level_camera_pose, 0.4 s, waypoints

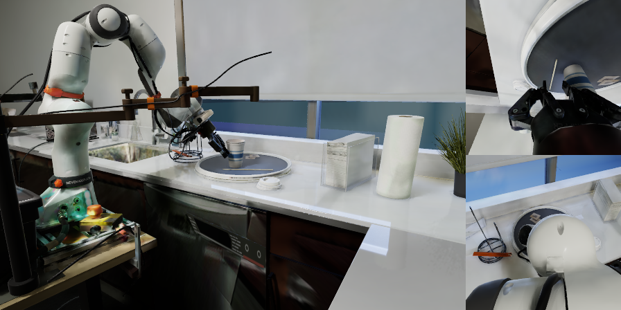R -35 298 1305, 61 79 -8, 13 0 99, 43. Camera 395, 0 23 97, 100 2 0
R491575576561579492513500599043

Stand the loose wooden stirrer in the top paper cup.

R492576579561579493511500599042
